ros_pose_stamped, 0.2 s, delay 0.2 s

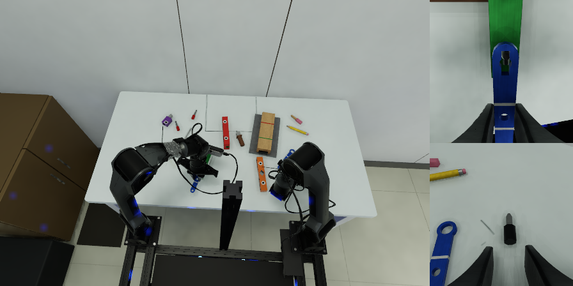R 272 -323 35, 65 -57 -50, -66 -75 -1, 28. L 198 115 69, -16 6 -98, -30 -96 -1, 18. Camera -179 21 1016, 49 3 -87, 4 -100 -1
right_pose: {position: {x: 0.2716, y: -0.3227, z: 0.0347}, orientation: {x: 0.810, y: -0.308, z: 0.468, w: 0.171}}
right_gripper: {position: 0.0280}
left_pose: {position: {x: 0.1975, y: 0.1150, z: 0.0687}, orientation: {x: -0.985, y: 0.148, z: 0.086, w: 0.018}}
left_gripper: {position: 0.0176}

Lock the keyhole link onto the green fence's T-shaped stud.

right_pose: {position: {x: 0.2718, y: -0.3225, z: 0.0347}, orientation: {x: 0.810, y: -0.308, z: 0.468, w: 0.171}}
right_gripper: {position: 0.0283}
left_pose: {position: {x: 0.1973, y: 0.1131, z: 0.0599}, orientation: {x: -0.985, y: 0.151, z: 0.086, w: 0.017}}
left_gripper: {position: 0.0000}
